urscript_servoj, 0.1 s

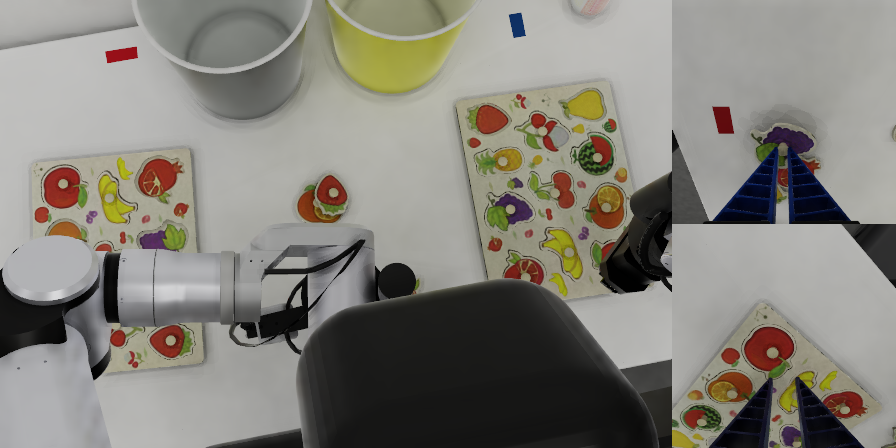R joints -27 -91 62 -122 -61 48 99, 214 -353 47, -1 -1 -100, -65 76 0, 25. L joints -65 26 -83 -109 54 80 -100, 211 -11 37, 0 -1 -100, 100 0 0, 11. Camera 104 31 1112, 21 -4 -98, -20 -98 0
servoj([-0.4790, -1.5849, 1.0744, -2.1232, -1.0708, 0.8436, 1.7303]) # right
rq_move(194) # right
servoj([-1.1307, 0.4583, -1.4430, -1.8966, 0.9484, 1.4021, -1.7506]) # left
rq_move(227) # left

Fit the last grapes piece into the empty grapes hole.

servoj([-0.5311, -1.5242, 1.0570, -2.1728, -1.0494, 0.9449, 1.7951]) # right
rq_move(192) # right
servoj([-1.1441, 0.5388, -1.3870, -1.9710, 0.9930, 1.4363, -1.7990]) # left
rq_move(255) # left
